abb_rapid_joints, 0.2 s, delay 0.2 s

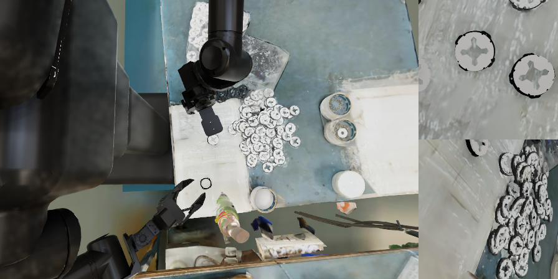R joints 51 -38 5 -107 -11 -15 17, 201 -213 44, 66 56 -50, 65 -76 0, 52. L joints -69 29 -106 -113 117 63 57, 214 61 60, 0 -1 -100, -93 -37 0, 48. Camera 245 -121 837, 0 9 -100, 100 0 0
T_ROB_R: MoveAbsJ [51.4,-37.9,5.3,-106.7,-10.8,-14.9,16.6], vmax, fine, tool0;
T_ROB_R: g_MoveTo 51.7;
T_ROB_L: MoveAbsJ [-69.4,28.7,-106.0,-112.6,116.8,62.5,56.6], vmax, fine, tool0;
T_ROB_L: g_MoveTo 48.4;

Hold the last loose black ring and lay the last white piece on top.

T_ROB_R: MoveAbsJ [51.8,-38.3,4.2,-106.3,-11.9,-15.6,17.1], vmax, fine, tool0;
T_ROB_R: g_MoveTo 52.3;
T_ROB_L: MoveAbsJ [-69.1,29.5,-106.3,-113.9,114.9,63.3,55.6], vmax, fine, tool0;
T_ROB_L: g_MoveTo 48.1;
